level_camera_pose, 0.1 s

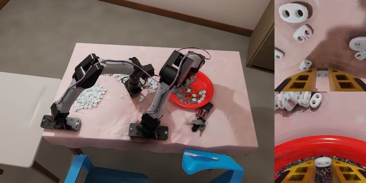R 207 1138 754, -42 90 14, 34 1 94, 20. L -31 1152 680, -9 99 -5, 48 0 -88, 16. Camera 1162, 0 85 52, 100 0 0
R552785438458590514534501594020 L492788420491599495548500412016

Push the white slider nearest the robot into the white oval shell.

R552785438458590514534501594013 L492789420491599495548500412011
